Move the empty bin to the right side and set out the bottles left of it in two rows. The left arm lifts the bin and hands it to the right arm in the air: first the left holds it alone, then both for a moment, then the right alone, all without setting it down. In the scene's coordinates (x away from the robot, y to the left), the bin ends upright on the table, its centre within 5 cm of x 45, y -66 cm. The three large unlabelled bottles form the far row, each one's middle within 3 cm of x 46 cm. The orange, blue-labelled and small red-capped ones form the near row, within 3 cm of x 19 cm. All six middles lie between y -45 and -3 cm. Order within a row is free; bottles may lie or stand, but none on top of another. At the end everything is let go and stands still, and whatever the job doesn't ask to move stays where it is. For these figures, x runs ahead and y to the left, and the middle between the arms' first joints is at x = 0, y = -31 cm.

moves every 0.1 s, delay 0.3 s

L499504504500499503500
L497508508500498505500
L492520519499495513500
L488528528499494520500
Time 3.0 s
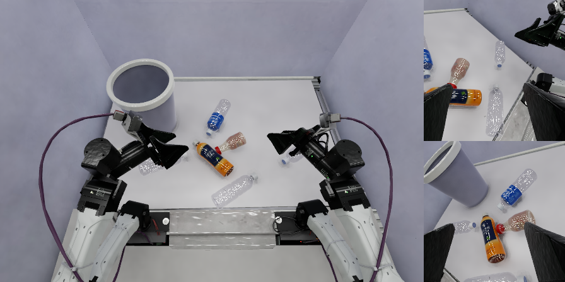C560 R552640339447504584572554543086 L476628325579498561554456428086

L480540535498493529500
L473543538499493535500
L467544533500497539500
L464546526500501542500
L461545518499506542500
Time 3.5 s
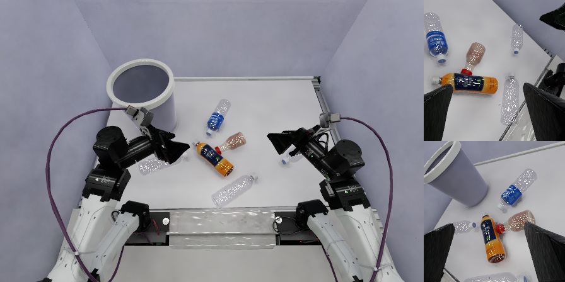C560 R552640339447504584572554543086 L473642335573522564567463436086

L459544513497510542500
L458540506495515540500
L459537502494519538500
L460534496491523535500
L460532492490526533500
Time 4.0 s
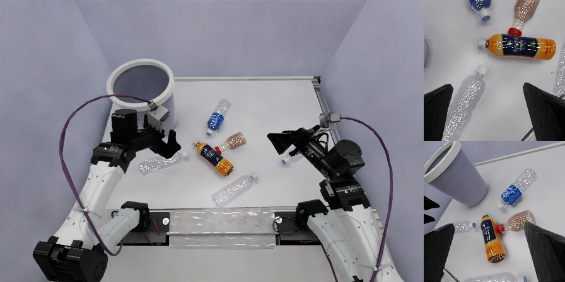C560 R552640339447504584572554543086 L461664344557560556575491434086

L463525489489528528500
L466521487488529525500
L472513487489527519500
L476508488490524515500
L482502490493518510500
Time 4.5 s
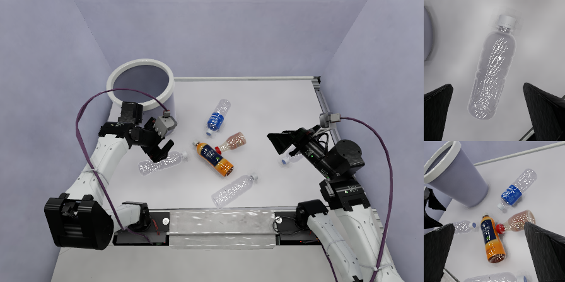C560 R552640339447504584572554543086 L448679342541587529555503416086

L487498492495514506500
L492495495498509503500
L495493498499506502500
L497492500500503501500
L498492501
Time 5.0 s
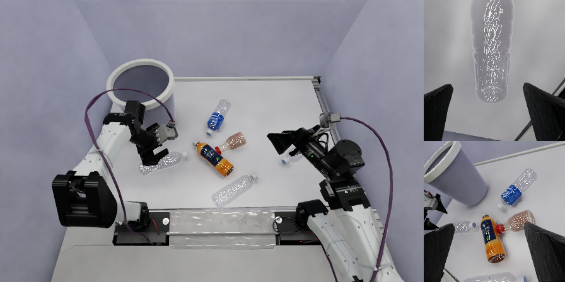C560 R552640339447504584572554543086 L443684339533594512535499406086

L499492501
L499492501
L499493501
L499496500
L499498499
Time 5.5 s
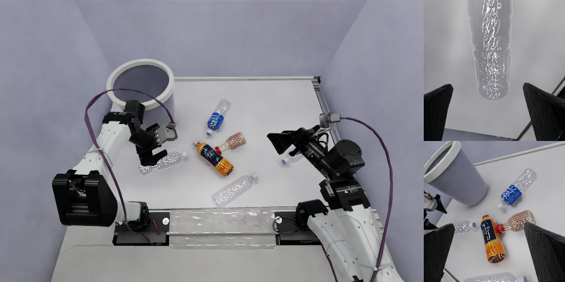C560 R552640339447504584572554543086 L442682339533594512533501406086

L500500499
hold
hold
hold
L503504507503499499500
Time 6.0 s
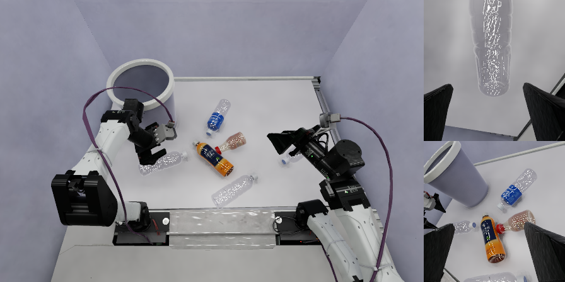C560 R552640339447504584572554543086 L442682339532594511533500405086

L505509513506497499500
L510521512506498499500
L515534509505499499500
L514546502502500499500
L511549500501500499500
L506546499500499500500
L504542498499499500500
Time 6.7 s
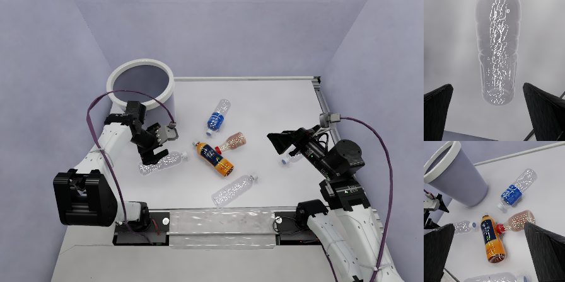C560 R552640339447504584572554543086 L444689341533593514533503406086

L504531498
L503524497500499500500
L503515498
L503510498
L503508497
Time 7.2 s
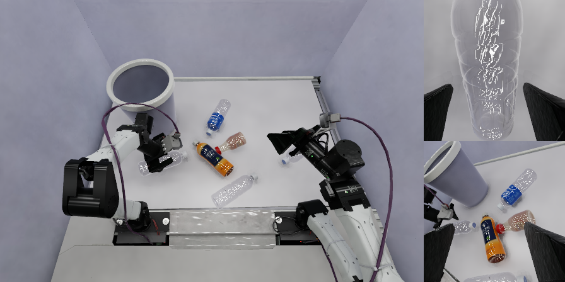C560 R552640339447504584572554543086 L444702339533594511533499406086

L503508495
L503508494
L503508494
L503506495
L502503498
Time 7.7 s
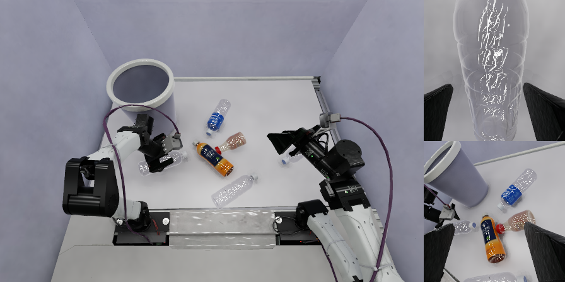C560 R552640339447504584572554543086 L444703340533594513534501406086

hold
hold
hold
hold
L500499500500500500460
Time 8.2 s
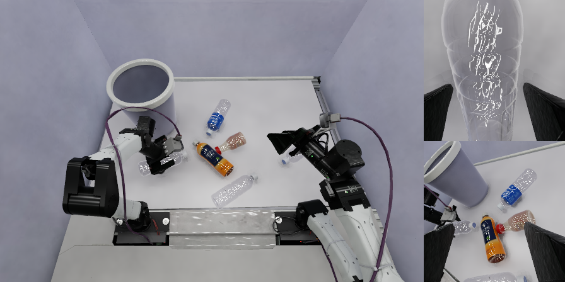C560 R552640339447504584572554543086 L445705339533594512534500406086

L500499500500500500460
L500499500500500500460
L500499500500500500460
L500493500500500500460
L500486500500500500460
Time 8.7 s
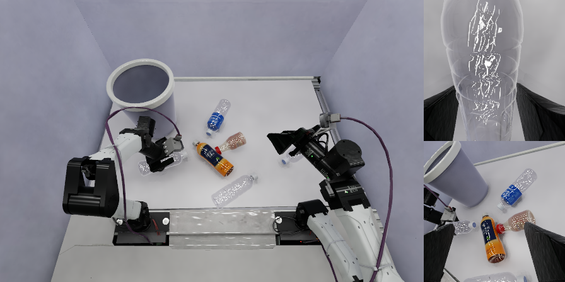C560 R552640339447504584572554543086 L445705339533594512534500406065

L500466500
L501446502
L517435512503491502490
L533435516505482503490
L550457518503471505490
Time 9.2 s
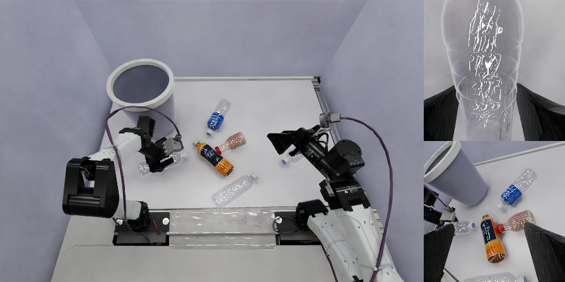C560 R552640339447504584572554543086 L445697340532594512535500406065

L555474521503461505490
L552487535504454506490
L549492551507450506490
L539491571510451506490
L531488582513454505490
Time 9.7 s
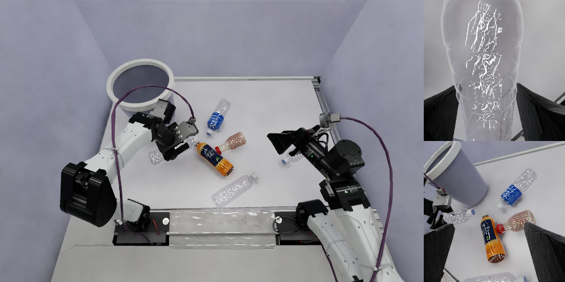C560 R552640339447504584572554543086 L464685344522595521554506416065

L516487588512462504490
L502489586510468504490
L491501576507475504490
L483514569505479504490
L483530545503486504490
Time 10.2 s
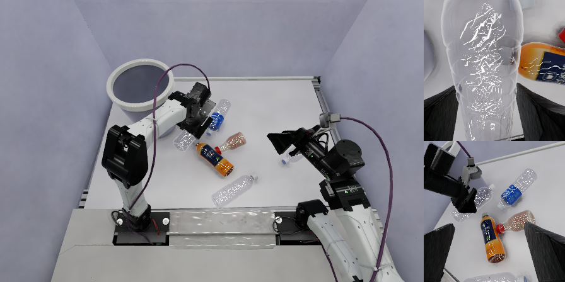C560 R552640339447504584572554543086 L481685372504594535585516449065

L487539527502491503490
L492535513503495502490
L495531512505497501490
L496522514505497500490
L497517515505498500490
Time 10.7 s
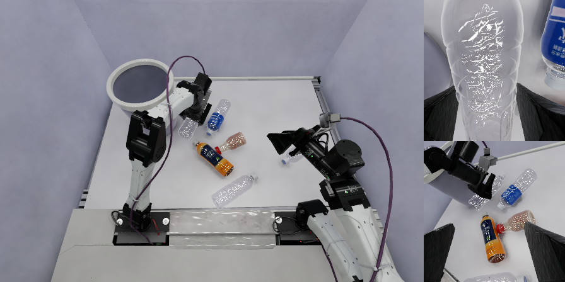C560 R552640339447504584572554543086 L477697387494594534591519463065

L496508514505498500490
L495504512505498500490
L495501510504498501490
L494500510504498501490
L494499510503498501490
